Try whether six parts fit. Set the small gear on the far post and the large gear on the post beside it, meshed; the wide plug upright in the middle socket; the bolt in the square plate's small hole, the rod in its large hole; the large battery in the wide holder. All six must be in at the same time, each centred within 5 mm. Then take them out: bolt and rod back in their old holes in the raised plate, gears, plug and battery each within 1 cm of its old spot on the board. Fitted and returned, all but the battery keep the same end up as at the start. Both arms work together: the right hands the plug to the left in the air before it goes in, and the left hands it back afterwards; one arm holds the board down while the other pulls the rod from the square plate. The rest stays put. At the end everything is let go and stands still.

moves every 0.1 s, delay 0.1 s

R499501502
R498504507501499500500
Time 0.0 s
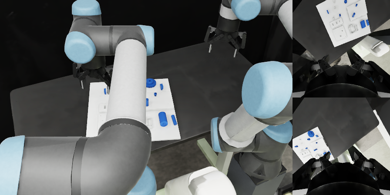C543 R572669491498600498595501468085 L458671442499600499595501470085

R495510514502497499500
R491516521503495499500
R487522526504494498500
R484527530505493499500
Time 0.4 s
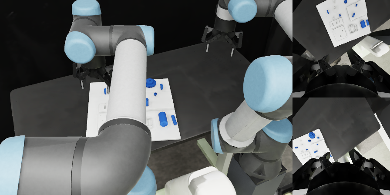C543 R570673497499600502596501472085 L458671442499600499595501470085

R480531532506492498500
R476536534506491498500
R471539533507491498500
R467543531508490499500
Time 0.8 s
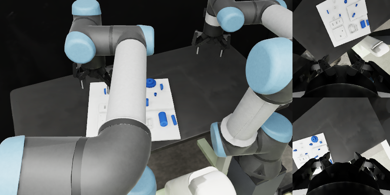C543 R562683509501599510598501482085 L458671442499600499595501470085

R464545527508490499500
R462547523508489498500
R460547518508489498500
R459547513509489499500
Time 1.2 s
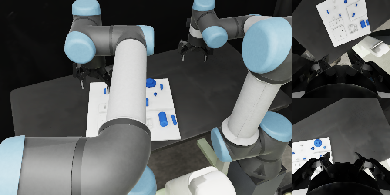C543 R549698520500598521600501495085 L458671442499600499595501470085

R460546507508490500500
R462544502508490500500
R464542497507491500500
R466539493507491500500
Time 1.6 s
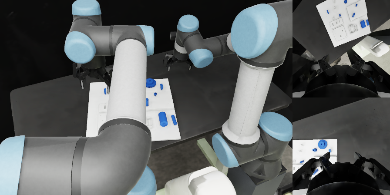C543 R535714523497595532600501507085 L458671442499600499595501470085

R470535490506492500500
R474530489506493500500
R479526488505494500500
R483522489504495500500
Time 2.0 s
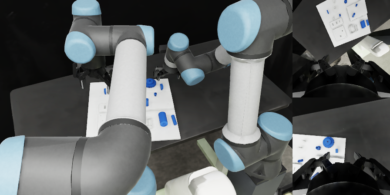C543 R524725521493591540599500517085 L458671442499600499595501470085

R488517490502496500500
R494511493
R498506495
R500503497
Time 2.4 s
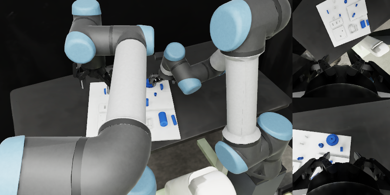C543 R519729519491590543598500521085 L458671442499600499595501470085

R501503497
R501503498
R501502498
hold
hold
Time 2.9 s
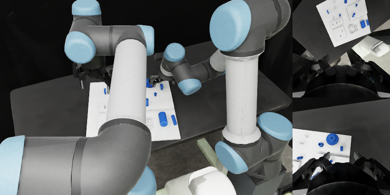C543 R519730518491590542598500521085 L458671442499600499595501470085

hold
hold
R500503501500500500460 L500500500500500500460
R499506502500500500460 L500500500500500500460
R499507503500500500460 L500500500500500500460
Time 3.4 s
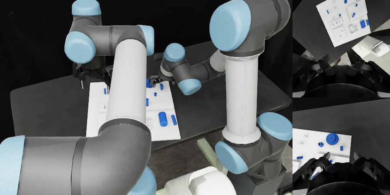C543 R519731518491590542598500521077 L458671442499600499595501470078

R499506503500500500460 L500500500500500500466
R499505503500501500471 L500500500500500500480
R499505503500501500482 L500500500500500500491
R499504503501500500491
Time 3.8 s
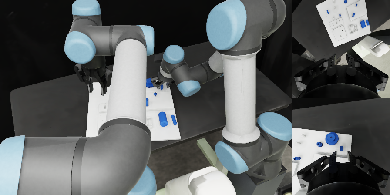C543 R519733519491590542598500521032 L458671442499600499595501470037

R499504503
R500503503
R500504502
R500502502
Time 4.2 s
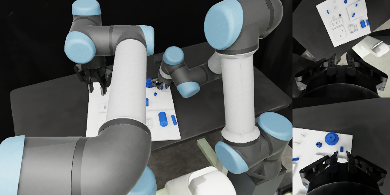C543 R519734519491590543598499521027 L458671442499600499595501470036

R500503502
R500502502
R500503502
R500502502
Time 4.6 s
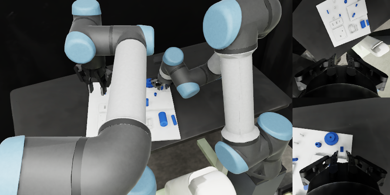C543 R519735519491590543598499521027 L458671442499600499595501470036

R499502502
R499502502
R499503503500501501500
R500503503
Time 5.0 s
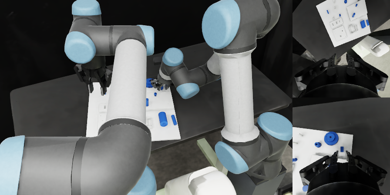C543 R519736520491590543598499521027 L458671442499600499595501470036

R500502503
R500502502
R500502502
R500501502
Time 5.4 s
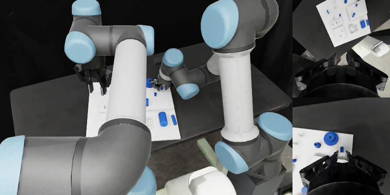C543 R519737520491590543598500521027 L458671442499600499595501470036

hold
hold
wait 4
R500500500500500500473
R500500500500500500473
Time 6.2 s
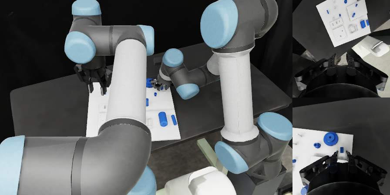C543 R519737520491590543598500520027 L458671442499600499595501470036

R500500500500500500473
R500500500500500500487
R500500500500500500490
R500500500500500500490
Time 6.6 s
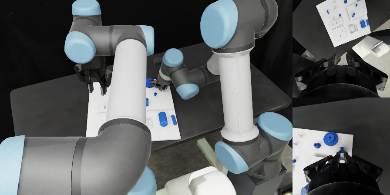C543 R519737520491590543598500520011 L458671442499600499595501470036

R500500500500500500490
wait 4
R500499500
R500498500
R499497501
R499495501
R499492501
R499490501
R496486498500496500490
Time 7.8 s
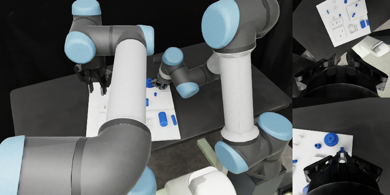C543 R519736521491590543598500520011 L458671442499600499595501470036

R494482496500492500490
R488480493500484500490
R484482492500480500490
R488489494500485500490
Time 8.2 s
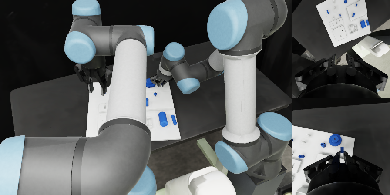C543 R516730519486590541595500532011 L458671442499600499595501470036

R495495497500494500490
hold
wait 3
R499499499500499499490
R496500498499495499490
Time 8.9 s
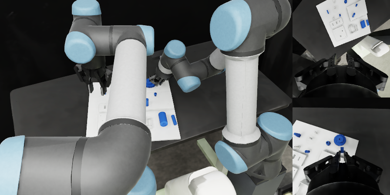C543 R514728518482590539591500541011 L458671442499600499595501470036

R492500497499490498490
R487500496498484498490
R483498495497480497490
R479498493497475497490
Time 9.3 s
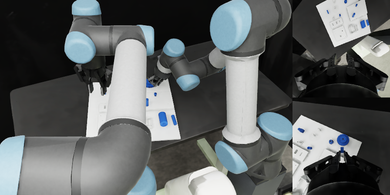C543 R510728517479591535585499553011 L458671442499600499595501470036

R477496492497472497490
R476495490497469498490
R475494489497468499490
R474492488498467500490
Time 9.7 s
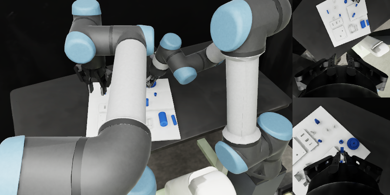C543 R502727514472593523561499579011 L458671442499600499595501470036

R474490487499467501490
R475489487499468502490
R476488487499469503490
R478487488500471504490
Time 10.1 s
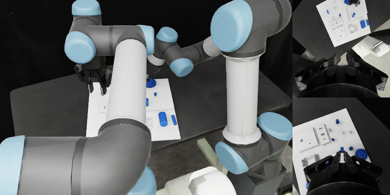C543 R494724510465593508525501597011 L458671442499600499595501470036

R480487488500474505490
R483488489501478505490
R486489491501482505490
R490491493501486504490
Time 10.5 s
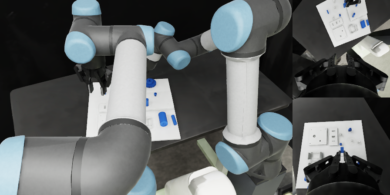C543 R487719506459591496493502600011 L458671442499600499595501470036

R493494496500491502490
R497497499500496501490
hold
hold
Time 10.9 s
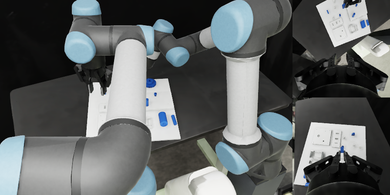C543 R485717504457590492483501599011 L458671442499600499595501470036

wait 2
L500500501
L501501503500497499500
L503502508500493499500
L504504513500489498500
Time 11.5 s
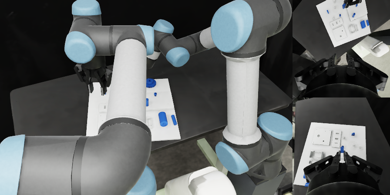C543 R485717504457590492483501599011 L458671442499600499596500472036

L505505517500486497500
L506506520501484496500
L508507524500481496500
L508509527500478495500
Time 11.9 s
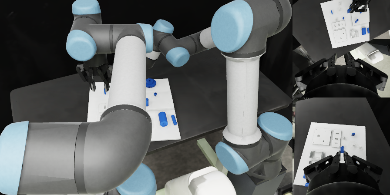C543 R485717504457590492483501599011 L460673448503600499599497489036

L509511530499475494500
L509512532499473494500
L509513534498472494500
L509515535498471493500
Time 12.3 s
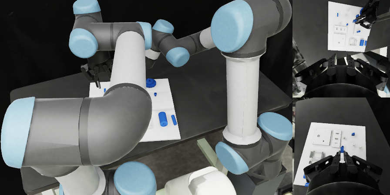C543 R485717504457590492483501599011 L464677459510599499597490521036

L509517535497470493500
L509518536496469493500
L509519536495468493500
L508521536495468492500
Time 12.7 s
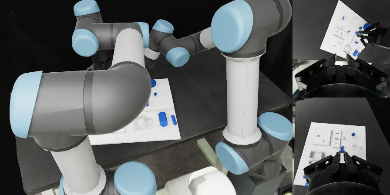C543 R485717504457590492483501599011 L467684471519598501581484556036

L508522535494468492500
L507523535494469492500
L507523533493470492500
L506523532493471492500
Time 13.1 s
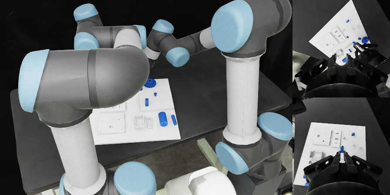C543 R485717504457590492483501599011 L470692483528596503552483584036

L506523530492472492500
L505522528492474493500
L505522525493476493500
L504520522493478493500
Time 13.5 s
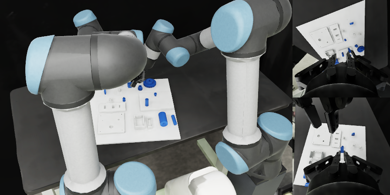C543 R485717504457590492483501599011 L472700494535593504519489598036

L503519520493479494500
L503517517493482495500
L502515515495485496500
L502512511496488496500
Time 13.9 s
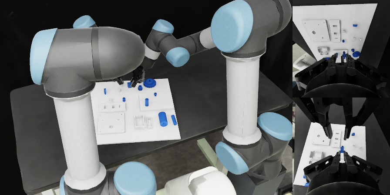C543 R485717504457590492483501599011 L473707500541591506493497600036

L501509509497491497500
L501505506498495498500
L500502503
hold
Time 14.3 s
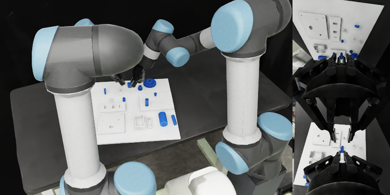C543 R485717504457590492483501599011 L474710503543590507483501599036

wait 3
L502502501
L503504501
L505506501
L505506500
L505505500
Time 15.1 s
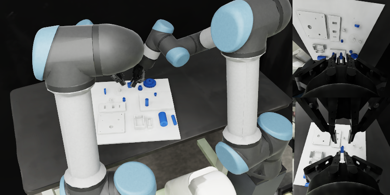C543 R485717504457590492483501599011 L475711503543590507483501599036

L504505500
L504505500
L504505499
L504504499
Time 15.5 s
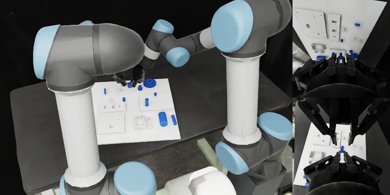C543 R485717504457590492483501599011 L476712504543590507483500599036

L503504499
L503504499
L503504499
L503504499
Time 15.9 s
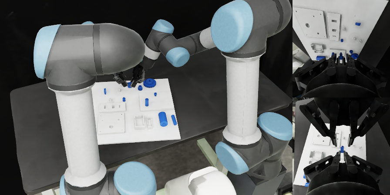C543 R485717504457590492483501599011 L476713504543590507483500599036

L503504499
L503504499
L503504499
L503504500
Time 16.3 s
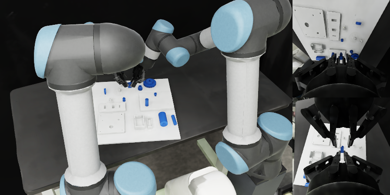C543 R485717504457590492483501599011 L477714504543590507483500599036

L503504499
L503504499
L503504499
L502503500
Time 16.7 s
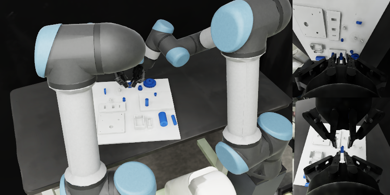C543 R485717504457590492483501599011 L478714504543590507483500599036

L502502499
L501502499
L501501499
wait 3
L500500500500500500464
L500500500500500500464
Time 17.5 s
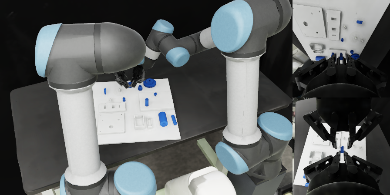C543 R485717504457590492483501599011 L478715504543590507483501599036

L500500500500500500464
L500500500500500500479
L500500500500500500490
L500500500500500500490
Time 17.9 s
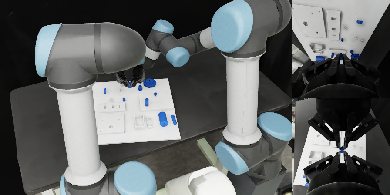C543 R485717504457590492483501599011 L478715504543590507483501599010

R500500499500500500525 L500500500500500500490
R500500499500500500525
R500499500500500500525
R500497501500500500517
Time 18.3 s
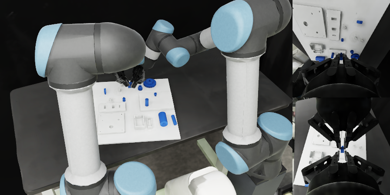C543 R485718504457590492483501599025 L478715504543590507483501599010

R502495501500500500505
R503493502
R506491502
R507489503
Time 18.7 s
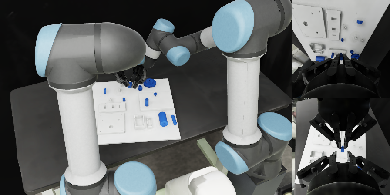C543 R486716504457590492483501599036 L478715504543590507483501599010

R510485503
R512482504
R512479499500504499510
R511479495499508498510
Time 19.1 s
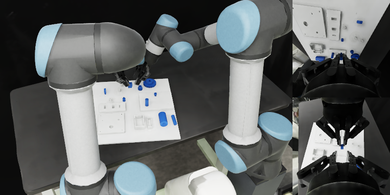C543 R489712505457590492483501599036 L478715504543590507483501599010

R510480489498515496510
R511482487497518496500
R507489490498513497500
R503495495499505499500
